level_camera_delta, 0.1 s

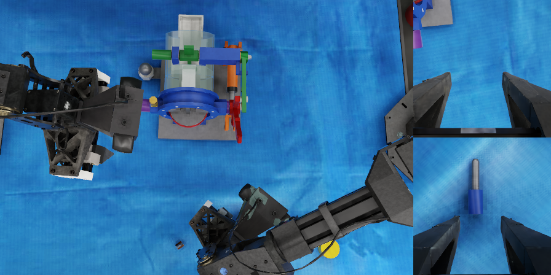R 78 783 -4, 25 92 31, 76 2 -65, 32. L -133 617 131, 33 94 -5, -11 -2 -99, 39. Camera 809, 2 98 21, 100 -2 0

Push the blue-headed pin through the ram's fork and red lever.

R503512509501502498499 L500500500500500500501
